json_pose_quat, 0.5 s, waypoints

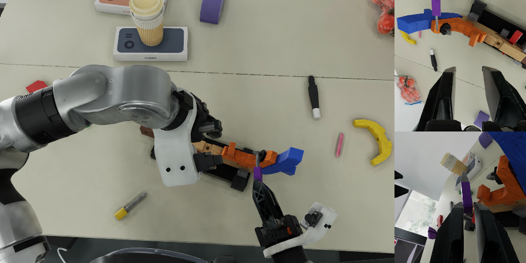R 220 -99 147, 91 42 -8, 17 -53 -83, 8. L 265 -6 218, 16 -44 -88, -8 89 -46, 24. Camera 62 -18 683, 41 6 -91, 14 -99 0
{"right": {"position": [0.220, -0.099, 0.147], "rotation": [0.441, -0.706, 0.200, -0.516], "gripper": 0.008}, "left": {"position": [0.265, -0.006, 0.218], "rotation": [0.070, -0.060, 0.968, -0.232], "gripper": 0.024}}

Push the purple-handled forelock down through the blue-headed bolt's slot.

{"right": {"position": [0.244, -0.055, 0.161], "rotation": [0.493, -0.691, 0.194, -0.491], "gripper": 0.000}, "left": {"rotation": [0.069, -0.060, 0.969, -0.231]}}
